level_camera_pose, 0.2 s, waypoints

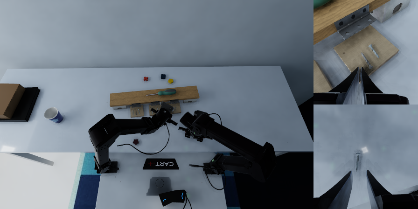R 190 891 297, 6 99 14, 94 -1 -34, 21. L 62 912 453, 44 59 68, 83 2 -56, 3. Camera 933, -1 87 49, 100 1 0
R547723324506599514594499466021 L516728363544559568583502444003

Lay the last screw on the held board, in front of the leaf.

R547724325506599514594499467022 L516728363544559568583502444002
